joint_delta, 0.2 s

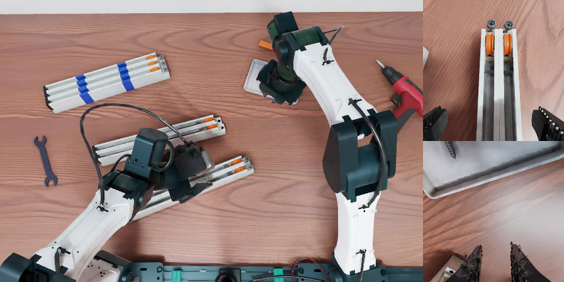R joints 16 129 112 -68 -8 53, 436 -109 86, 5 16 -99, -61 -78 -16, 22. L joints -22 73 31 -12 33 36, 238 65 91, 26 -66 -70, -93 -37 0, 62. Camera 21 10 900, 34 4 -94, 1 -100 -4

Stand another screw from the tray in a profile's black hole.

R502530562494557425501 L555549588450553573519
